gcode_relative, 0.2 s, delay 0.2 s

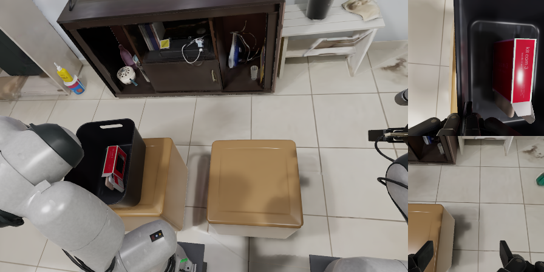R 347 -354 395, 48 1 -88, 3 -100 0, 89. L 322 742 166, 2 -23 -97, 11 -97 23, 6. Camera -7 -6 1030, 47 20 -86, 11 -98 -17

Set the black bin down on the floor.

T2 G91 G1 X-0.9 Y0.6 Z18.5 A0.0 B0.0 C0.0 S0.1
